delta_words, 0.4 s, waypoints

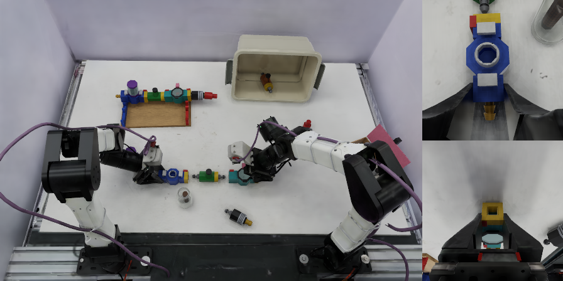R 149 923 440, -50 87 1, -1 1 -100, 30. L -148 931 441, 87 50 -3, -3 -2 -100, 30. Camera 954, 1 85 52, 100 -1 0

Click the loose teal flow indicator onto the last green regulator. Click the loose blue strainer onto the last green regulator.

R left 8 up 2 near 2 tipaway 0 close 30 L right 8 up 2 away 4 tipaway 1 close 30
